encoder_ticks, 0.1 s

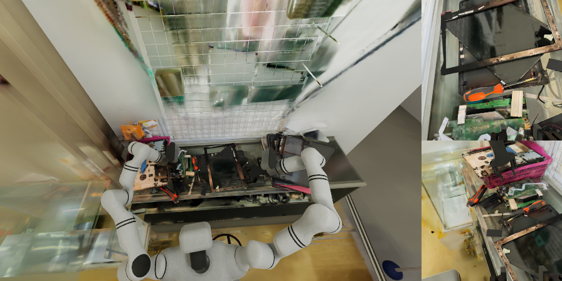R joints -95 -14 -1 -63 -1 -90 99, 338 -239 233, 22 65 -73, 95 -32 0, 48. L joints -87 -67 109 45 87 97 -114, 478 116 139, 24 -36 -90, -96 4 -27, 43. Camera -52 -54 1022, 62 -3 -78, -8 -100 -3
969,1893,2037,1336,2038,1022,3176,48,1063,1287,3285,2555,3041,3150,751,43

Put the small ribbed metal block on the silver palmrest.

969,1893,2037,1336,2038,1022,3176,48,1042,1272,3292,2523,3045,3158,793,42
